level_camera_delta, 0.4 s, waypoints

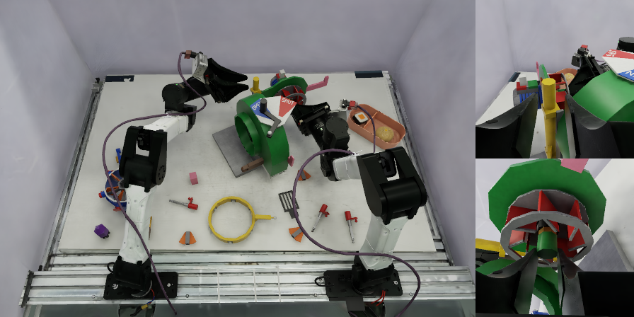R 155 807 653, -33 2 95, 31 95 8, 22. L -2 707 672, 94 -33 10, 11 1 -99, 31. Camera 971, -2 86 51, 100 2 0

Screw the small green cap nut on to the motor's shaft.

R498501470499532502478 L500501500500501500501
